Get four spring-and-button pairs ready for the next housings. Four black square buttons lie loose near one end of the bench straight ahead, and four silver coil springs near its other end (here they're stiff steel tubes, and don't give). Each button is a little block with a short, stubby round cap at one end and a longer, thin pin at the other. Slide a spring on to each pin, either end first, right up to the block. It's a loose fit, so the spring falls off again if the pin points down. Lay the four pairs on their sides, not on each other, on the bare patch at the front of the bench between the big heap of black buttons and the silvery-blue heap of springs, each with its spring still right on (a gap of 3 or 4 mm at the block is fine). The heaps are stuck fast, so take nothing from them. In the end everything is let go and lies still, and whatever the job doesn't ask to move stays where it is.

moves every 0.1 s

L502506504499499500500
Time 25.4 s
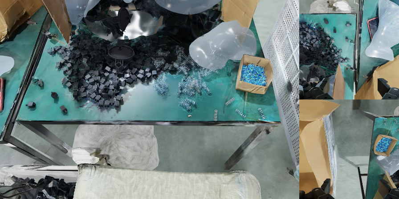C560 R638576337501588547400498507087 L370574349503588547400502504087

L506523516496497499500
L513549532491495498500
L519581548486491497500
L522614558481488497500
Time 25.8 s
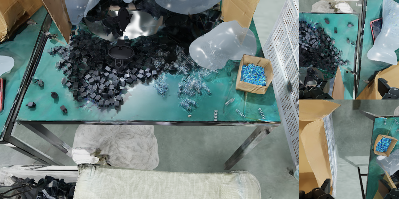C560 R638576337501588547400498507087 L373584356503591541400503500087

L518598547484489497500
L517619544481487497500
L514637537479485497500
L510613527483488498500
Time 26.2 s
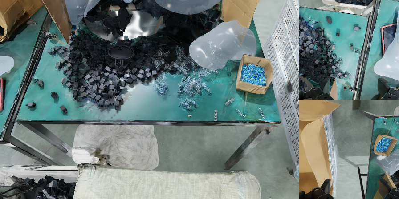C560 R638576337501588547400498507087 L377612367502596527401505489087

L507628519481486498500
L504634508480485499500
L502607503484488499500
L500608495484488499500
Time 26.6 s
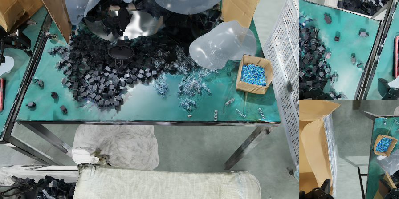C560 R638576337501588547400498507087 L379642371501599512403503477087

L498596490485489500500
L497579489488491500500
L498556491491493500500
L498534494495496500500
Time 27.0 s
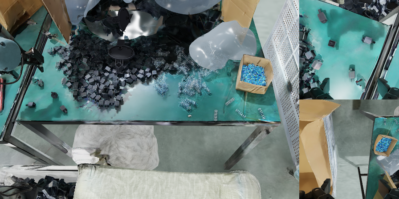C560 R638576337501588547400498507087 L378660369500600502405501470087

L499518496497498500500
L499509498
L500504499
L500502500
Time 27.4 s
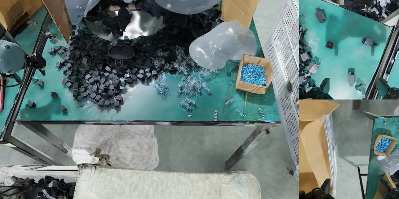C560 R638576337501588547400498507087 L378665368500600499405500468087

hold
R499502502500498500500
R496509507498493498500
R491520515496484496500
R483534524494473493500
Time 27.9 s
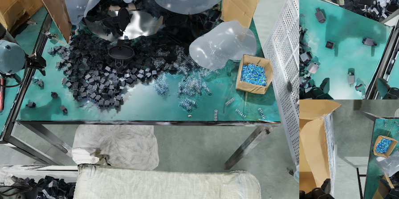C560 R638577339500589546400499502087 L378665368500600499405500468087

R473549533492462490500
R461564540490451488500
R447578544489442485500
R432591544489434484500
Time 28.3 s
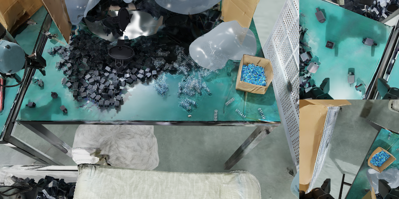C560 R630591348493592537407507465087 L378665368500600499405500468087

R416602541489427483500
R431582529491442487500
R421588522491439486500
R412593513492436486500
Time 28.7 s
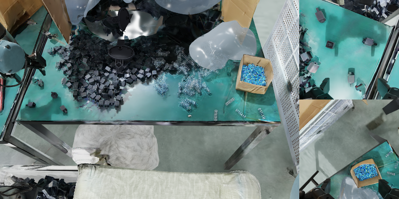C560 R612613356488596524440512421087 L378665368500600499405500468087

R428575507494449489500
R418583499493443488500
R412588489493440488500
R429570488494452490500
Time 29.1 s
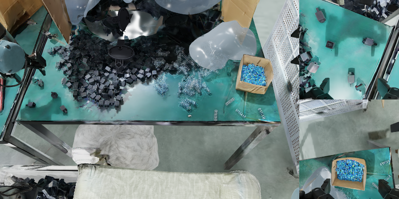C560 R592633357489599513484511402087 L378665368500600499405500468087

R424576480494448490500
R424576472494447490500
R424578465494445490500
R429574461494448490500
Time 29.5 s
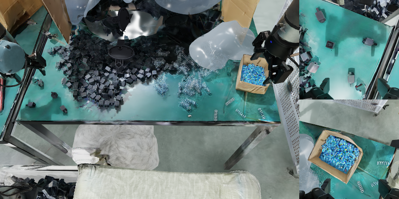C560 R576648353493600505522507403087 L378665368500600499405500468087

R440564463495455492500
R456548470496466494500
R472532479498478496500
R484519487499487497500
